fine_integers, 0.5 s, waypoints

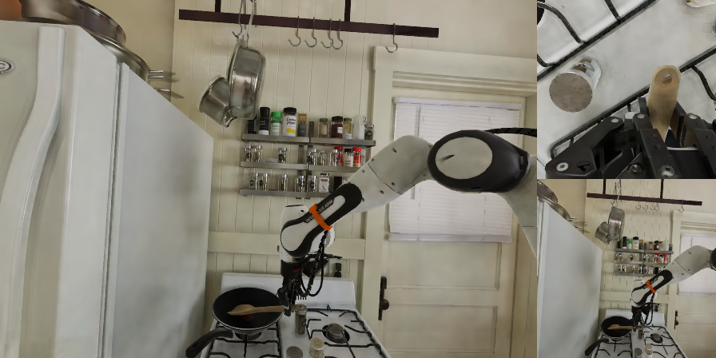R 598 100 147, -2 1 -100, -41 91 2, 23. Camera 50 568 576, 84 -55 0, -55 -84 5
59821,10048,14723,6573,-30576,-227,2340

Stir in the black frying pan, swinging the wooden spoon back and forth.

58746,15664,14931,-256,-31409,-77,34
